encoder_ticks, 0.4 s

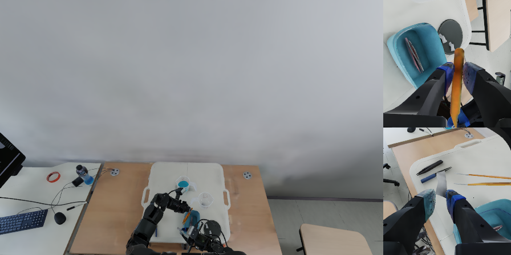R joints 1 36 -56 95 15 8 6, 204 35 152, 45 82 -34, 88 -48 1, 11. L joints -31 -18 29 71 -72 -6 74, 304 -2 174, 1 -73 -68, -35 -64 68, 11. Camera -88 14 1238, 70 -1 -72, 1 -100 3
2060,2461,1415,3126,2223,2143,2115,11,1694,1844,2383,2856,1227,1985,2889,11

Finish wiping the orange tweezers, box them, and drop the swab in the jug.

2048,2535,1446,3180,2268,2165,2107,0,1733,1840,2403,2939,1319,2072,2834,0
